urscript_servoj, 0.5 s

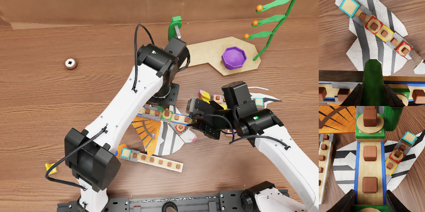R joints 19 73 47 -37 -37 -46, 250 -67 164, 21 68 -71, 96 -29 0, 31. L joints -36 113 111 -86 1 -20, 308 29 195, -1 -2 -100, -28 -96 2, 22. Camera 44 46 888, 34 -2 -94, -6 -100 0
servoj([0.3355, 1.2766, 0.8284, -0.6409, -0.6444, -0.7978]) # right
rq_move(171) # right
servoj([-0.6210, 1.9695, 1.9289, -1.5070, 0.0134, -0.3471]) # left
rq_move(195) # left

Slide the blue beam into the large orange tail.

servoj([0.3533, 1.2933, 0.8335, -0.6378, -0.6320, -0.7785]) # right
rq_move(255) # right
servoj([-0.6176, 1.9685, 1.9195, -1.5112, 0.0104, -0.3440]) # left
rq_move(255) # left
